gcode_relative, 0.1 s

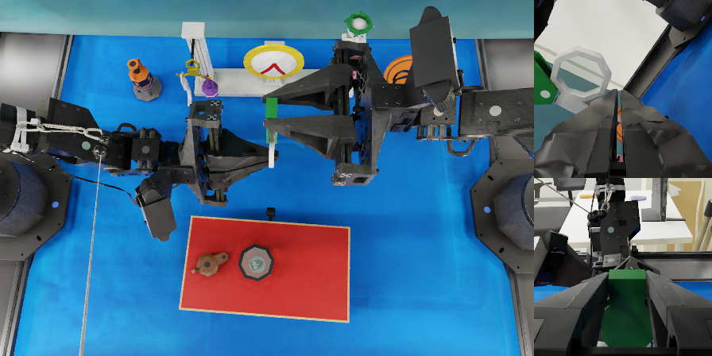R 47 -7 317, 1 100 0, 100 -1 -1, 23. L 32 2 211, -1 -100 0, -50 0 -87, 0. Camera -137 -2 687, 28 1 -96, 2 -100 -1

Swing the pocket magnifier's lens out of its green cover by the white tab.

T1 G91 G1 X1.4 Y0.2 Z0.4 A0.0 B0.0 C0.0 S0.0
T2 G91 G1 X7.7 Y-0.2 Z5.8 A-0.4 B-0.1 C0.2 S0.0
